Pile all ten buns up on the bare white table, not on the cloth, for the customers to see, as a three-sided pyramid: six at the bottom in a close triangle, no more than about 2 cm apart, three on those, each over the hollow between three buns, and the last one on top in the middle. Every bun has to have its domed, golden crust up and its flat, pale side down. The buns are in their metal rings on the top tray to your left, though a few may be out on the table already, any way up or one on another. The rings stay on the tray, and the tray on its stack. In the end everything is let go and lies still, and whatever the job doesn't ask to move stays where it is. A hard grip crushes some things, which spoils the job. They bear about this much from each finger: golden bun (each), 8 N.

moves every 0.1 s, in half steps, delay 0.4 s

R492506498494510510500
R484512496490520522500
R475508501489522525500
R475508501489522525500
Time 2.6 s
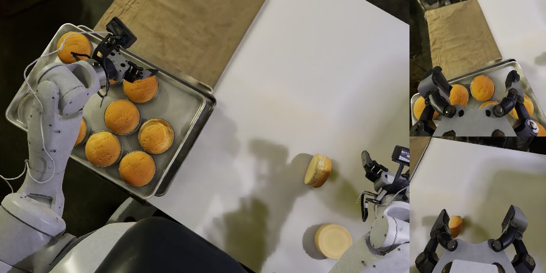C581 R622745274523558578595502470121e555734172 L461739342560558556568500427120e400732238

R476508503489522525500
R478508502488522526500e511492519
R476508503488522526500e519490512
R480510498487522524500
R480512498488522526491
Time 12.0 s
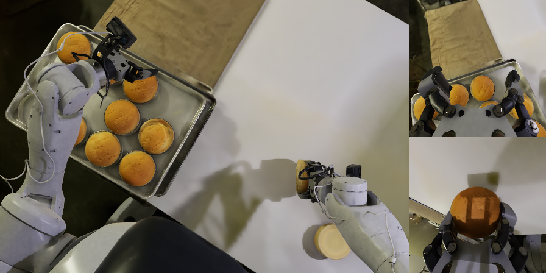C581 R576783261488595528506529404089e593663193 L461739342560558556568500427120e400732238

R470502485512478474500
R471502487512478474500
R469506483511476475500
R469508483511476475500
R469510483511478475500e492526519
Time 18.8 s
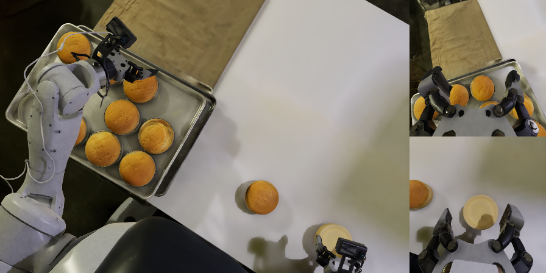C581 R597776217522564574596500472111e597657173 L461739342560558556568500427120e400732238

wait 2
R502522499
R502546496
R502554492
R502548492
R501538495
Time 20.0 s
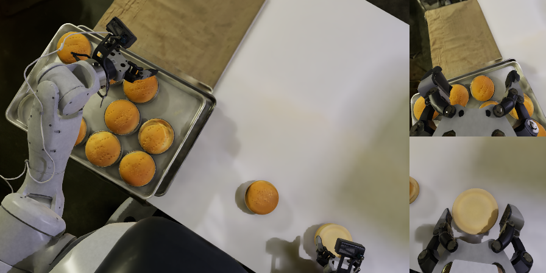C581 R599787216522564574596499472111e598668171 L461739342560558556568500427120e400732238

R502514499500502500495
R500514500500502500495
R499512498500500500495
R500506500500500500495
R500502500500500500495e499502491
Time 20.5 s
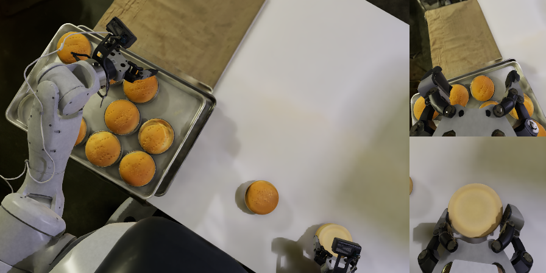C581 R599791215522564574596499472110e598672172 L461739342560558556568500427120e400732238

R499500503500500500495e499500491
R500500500500500500495
R501498502502500499495
R501498502502500499495
R500500500500500500495
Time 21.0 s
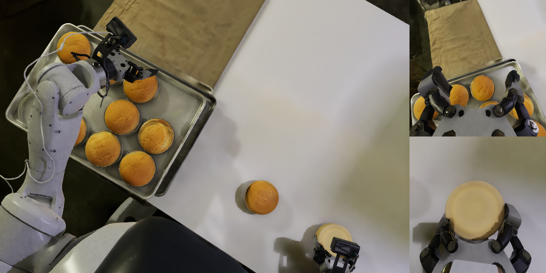C581 R599793215522564573596499472102e598674171 L461739342560558556568500427120e400732238

R500500500500500500495
R500500500500500500495
R500500500500500500495
R500500500500500500495
R500500500500500500495
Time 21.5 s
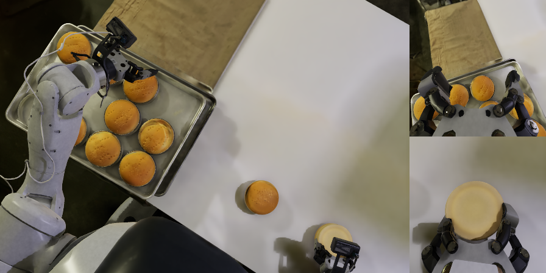C581 R599793215522564574596499472094e598674171 L461739342560558556568500427120e400732238

R500500500500500500495
R500500500500500500495
R500500500500500500495
R500500500500500500509
hold
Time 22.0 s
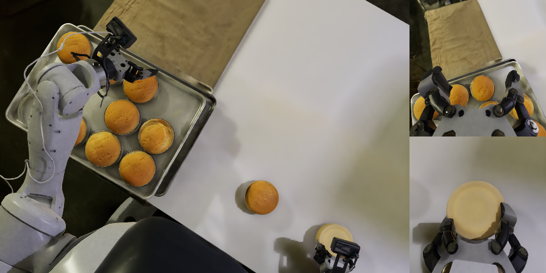C581 R599793215522564574596499472088e598674171 L461739342560558556568500427120e400732238

hold
hold
hold
R500486500498500501507
R500472500
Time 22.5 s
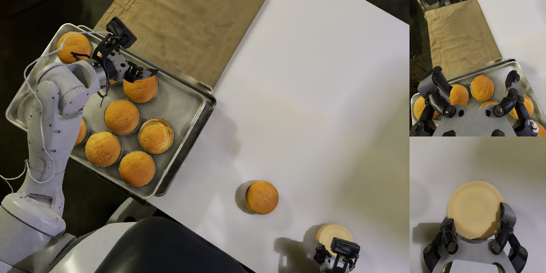C581 R599793215522564574596499472088e598672171 L461739342560558556568500427120e400732238

R499462503486500504500
R498460501475500508500
R501466509470498509500
R501482506468498510500
R500490504467498508500e483444538
R500492504466500509500
R499492505467500511500
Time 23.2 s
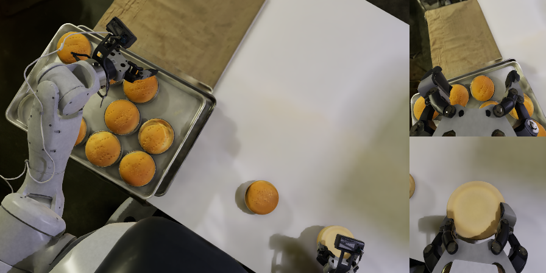C581 R599787214518577561596500471088e597660175 L461739342560558556568500427120e400732238

R498490508468498510500
R502492508467498508500
R502492508467498508500
R502494508468498510500
R501494506467498511500
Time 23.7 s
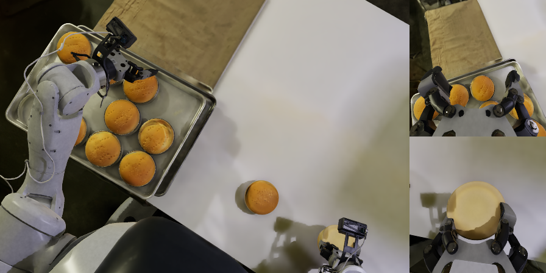C581 R598786213511593536596500471088e593648184 L461739342560558556568500427120e400732238

R503496505466498509500
R500498504466498509500e488512538
R500498504466498509500e488520535
R499498505467500511500
R499500505468498510500
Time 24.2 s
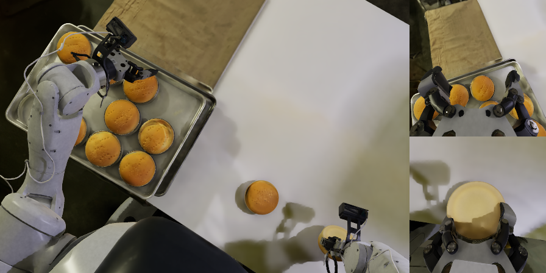C581 R598785212500600501596500471088e587645196 L461739342560558556568500427120e400732238

R499500503467498511500
R498500501466498509500
R502500503466498509500
R499504503467500511500
R499508503466500509500
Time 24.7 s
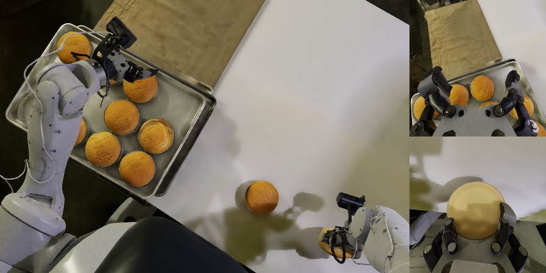C581 R597784211490595469596500471087e584652206 L461739342560558556568500427120e400732238

R497516502476498507500
R498524504489498504500e495554508
R497520499492500502500
R497518499492500502500
R500514500494500501500
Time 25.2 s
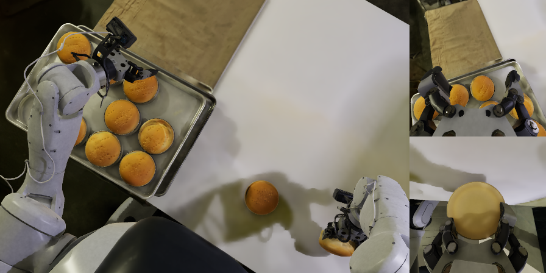C581 R597784211484581444596500472087e580666214 L461739342560558556568500427120e400732238

R498514504
R497514502
R496512500
R497506502499498503521
R498502504499498503521
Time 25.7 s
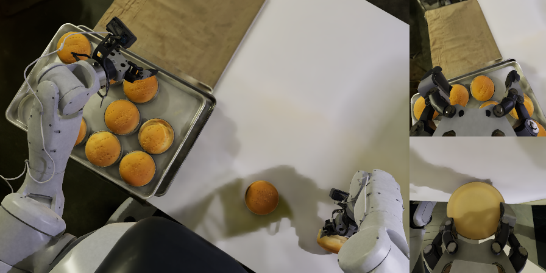C581 R597788211482577439596499471087e579675215 L461739342560558556568500427120e400732238

R498502504500500500514
R497502502
hold
hold
hold
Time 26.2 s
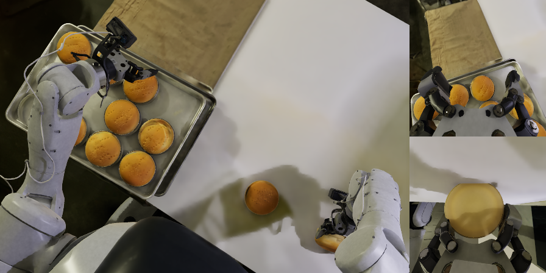C581 R597789211482577439596500472107e579677215 L461739342560558556568500427120e400732238

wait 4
R500502500514500496500
R501502502530500491500
R504492500533500489500
R503490501534500491500
R503492501534500491500
R502494499535502488500
